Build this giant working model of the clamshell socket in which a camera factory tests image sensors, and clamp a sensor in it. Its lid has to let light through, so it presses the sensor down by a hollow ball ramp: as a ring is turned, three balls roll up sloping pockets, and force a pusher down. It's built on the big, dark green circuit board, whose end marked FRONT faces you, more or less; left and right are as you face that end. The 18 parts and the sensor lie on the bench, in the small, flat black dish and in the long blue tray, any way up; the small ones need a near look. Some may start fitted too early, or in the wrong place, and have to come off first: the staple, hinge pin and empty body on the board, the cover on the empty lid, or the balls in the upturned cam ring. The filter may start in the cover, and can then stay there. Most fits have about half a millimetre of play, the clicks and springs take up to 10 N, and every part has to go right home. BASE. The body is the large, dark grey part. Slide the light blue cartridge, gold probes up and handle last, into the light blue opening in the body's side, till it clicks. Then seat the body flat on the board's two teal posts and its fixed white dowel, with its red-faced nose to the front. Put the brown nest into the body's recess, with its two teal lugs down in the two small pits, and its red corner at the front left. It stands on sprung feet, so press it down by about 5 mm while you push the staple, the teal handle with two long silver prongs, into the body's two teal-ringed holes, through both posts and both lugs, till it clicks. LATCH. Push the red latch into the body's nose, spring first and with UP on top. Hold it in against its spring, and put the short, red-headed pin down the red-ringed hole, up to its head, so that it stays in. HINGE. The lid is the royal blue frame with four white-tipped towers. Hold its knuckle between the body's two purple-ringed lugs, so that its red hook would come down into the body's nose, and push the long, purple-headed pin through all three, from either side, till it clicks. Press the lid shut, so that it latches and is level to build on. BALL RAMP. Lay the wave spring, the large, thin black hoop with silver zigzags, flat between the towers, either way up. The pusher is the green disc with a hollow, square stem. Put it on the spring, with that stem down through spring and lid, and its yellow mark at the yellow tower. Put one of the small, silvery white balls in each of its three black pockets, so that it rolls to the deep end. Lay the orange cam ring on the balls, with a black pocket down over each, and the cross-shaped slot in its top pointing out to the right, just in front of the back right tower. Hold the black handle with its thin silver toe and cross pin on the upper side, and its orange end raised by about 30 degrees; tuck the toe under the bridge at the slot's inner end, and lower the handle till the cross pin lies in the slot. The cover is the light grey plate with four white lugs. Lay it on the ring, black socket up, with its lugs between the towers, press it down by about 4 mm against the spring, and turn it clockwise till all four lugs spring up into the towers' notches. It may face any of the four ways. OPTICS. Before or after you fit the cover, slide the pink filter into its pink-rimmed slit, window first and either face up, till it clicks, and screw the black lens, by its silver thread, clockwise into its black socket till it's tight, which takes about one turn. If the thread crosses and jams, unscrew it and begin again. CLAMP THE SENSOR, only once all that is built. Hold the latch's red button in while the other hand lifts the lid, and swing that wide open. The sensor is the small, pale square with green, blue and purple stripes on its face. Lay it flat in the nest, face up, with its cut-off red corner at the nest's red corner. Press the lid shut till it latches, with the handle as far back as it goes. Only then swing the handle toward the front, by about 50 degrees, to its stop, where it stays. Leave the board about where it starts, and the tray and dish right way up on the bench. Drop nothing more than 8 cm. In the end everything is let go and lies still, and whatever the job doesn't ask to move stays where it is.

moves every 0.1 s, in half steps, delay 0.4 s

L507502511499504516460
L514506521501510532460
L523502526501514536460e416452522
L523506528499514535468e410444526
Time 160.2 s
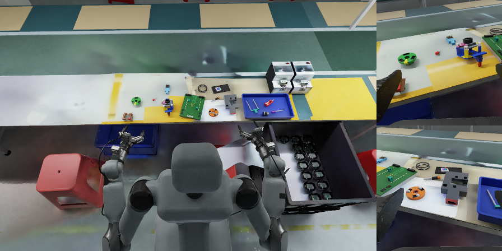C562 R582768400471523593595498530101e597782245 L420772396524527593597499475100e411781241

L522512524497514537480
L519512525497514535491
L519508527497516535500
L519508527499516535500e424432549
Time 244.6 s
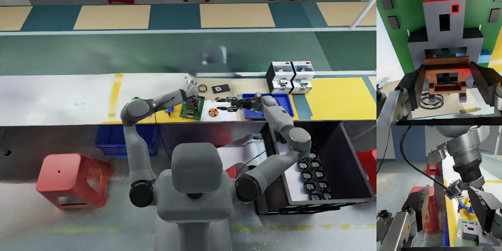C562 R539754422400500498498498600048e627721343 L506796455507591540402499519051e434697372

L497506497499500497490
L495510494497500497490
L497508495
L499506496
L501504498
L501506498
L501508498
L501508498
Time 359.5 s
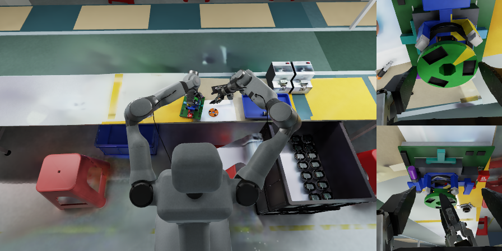C562 R533777451441580513480502402077e602686358 L507786459507593536402499520070e438695373

hold
hold
L498502499
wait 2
L502504501
L502506501
L500508500
L500508500
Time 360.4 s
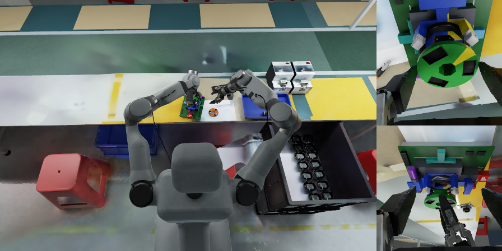C562 R533777451441580513480502402077e602686358 L506786460507593536402500520070e438695373

L501508498
L501508498
L501514498
L500516500
L498516499
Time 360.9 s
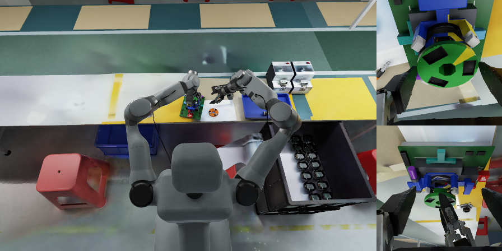C562 R533777451441580513480502402077e602686358 L506787460507593537402500520070e438696373

L500514500
L500516500
L500516500
L500516500
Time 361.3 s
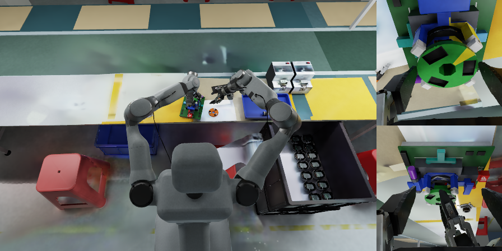C562 R533777451441580513480502402077e602686358 L506789460507593536402500520070e438697373

L500516500
L500514500
L500508500
hold
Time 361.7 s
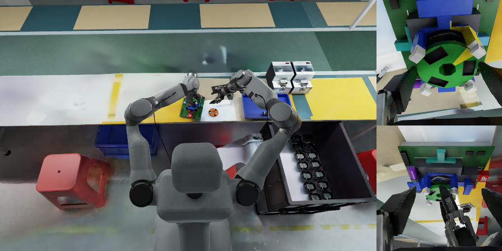C562 R533777451441580513480502402077e602686358 L506792460507593536402500520070e438698373

hold
hold
R500500500500500500460 L500502500499500502514
R500500500500500500460 L500502500499500502508
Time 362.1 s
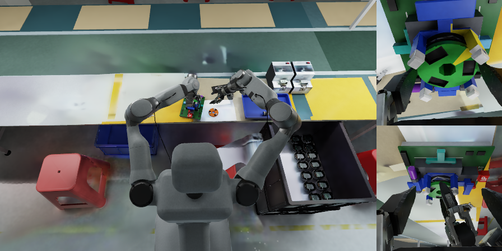C562 R533777451441580513480502402077e602686358 L506793460507593536402500520070e438699374

R500500500500500500460 L500500500500500500505
R500500500500500500475
R500500500500500500486
R500500500500500500495
hold
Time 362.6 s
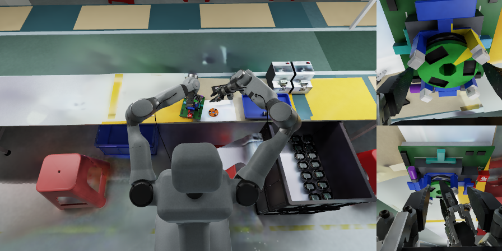C562 R533777451441580513480502402041e602686358 L507794460507593536402499520078e438699374

hold
hold
hold
R508514500497500489500 L499472489
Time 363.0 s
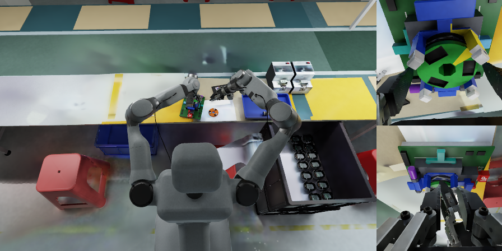C562 R533777451441580513480502402022e601686358 L506794460507593536402499520078e438698374

R514526502494500479500 L496444478
R513526504494500479500 L498434480
R521530507494502473500 L501462490
R526540504492502466500 L501490496
R520542502490502465500
R524542503490502465500
R525538506493502468500
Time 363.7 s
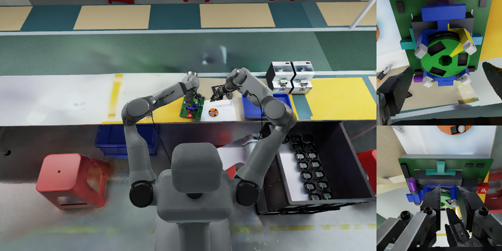C562 R535782451452587510481501402022e595684361 L506785456507593536402499519078e435694372

R521532507494502473500
R520528504495502477500
R515522505497502482500
R514518502498502487500
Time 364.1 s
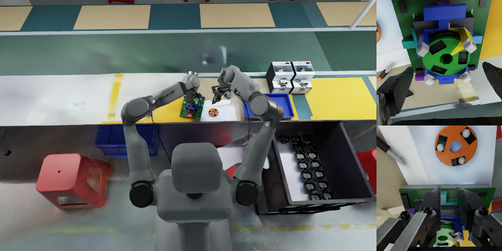C562 R539791451478597504480499402022e581684367 L506784456507593536402499520078e435693371

R514516502498502487500
R512516502497502489500
R510516501497500489500
R514516502497500489500
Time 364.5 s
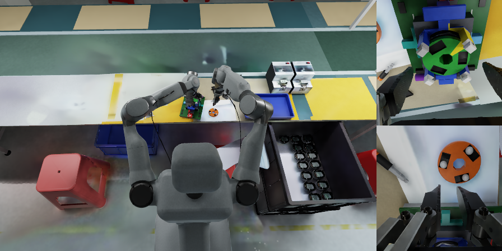C562 R541795451490599501479499402022e573685370 L506784456507593536402499520078e435693371

R508510502498502493500e494516506
R506504502
hold
hold
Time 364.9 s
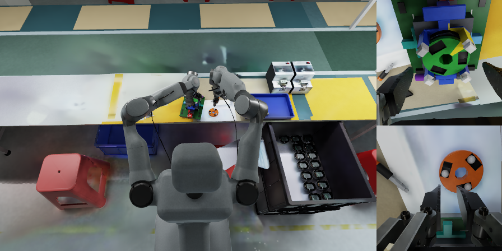C562 R543798452498600499479499402022e569687372 L506784456507593536402499520078e435693371

hold
hold
R502520501
R502536501
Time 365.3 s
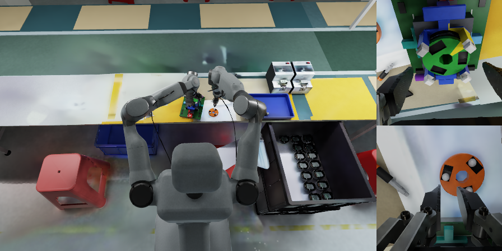C562 R544798452500600498478499402022e568689373 L506784456507593536402499520078e435693371

R501534498
R498526499
R499520502
R498520499
R498518499
R498516499
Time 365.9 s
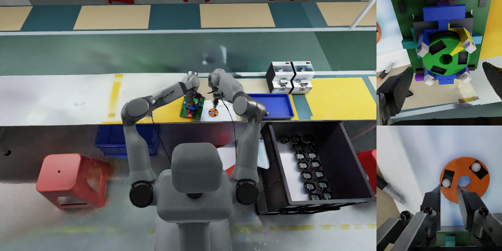C562 R544804452500600498478498402022e568691374 L506784456507593536402499520078e435693371

R498516499
R498516499
R498514499e510516503
R497508501e510512501
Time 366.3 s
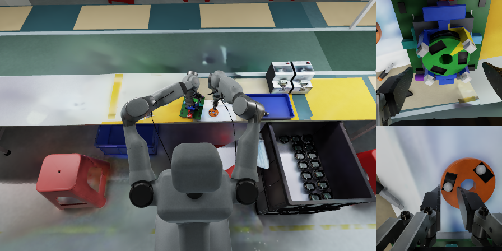C562 R544808452500600498478499402022e568694374 L506784456507593536402499520078e435693371

R498504499
R501504498
R501504498
R499504497
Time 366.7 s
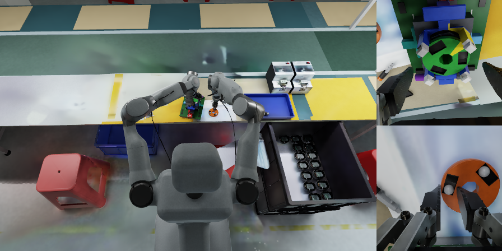C562 R544810452500600499478499402022e569696375 L506784456507593536402499520078e435693371

R499504497
R501504498
R501504498
R501504498500498500478
R501504498500498500478
R501502498501500498488
R501502498498500499490
R501502498498500499490
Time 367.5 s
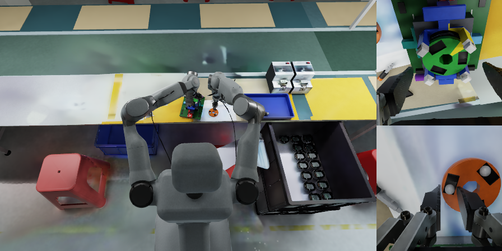C562 R544810452500600499478499402012e569696375 L506784456507593536402499520078e435693371

R501502498500500500490
hold
hold
hold
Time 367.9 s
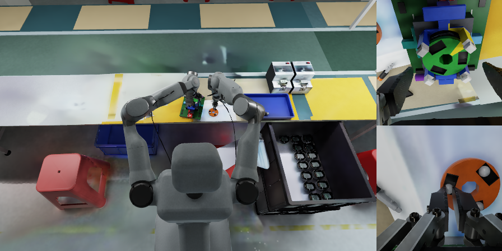C562 R544810452500600499479499402011e569696375 L506784456507593536402499520078e435693371

hold
R501482498
R501464498
R501470503
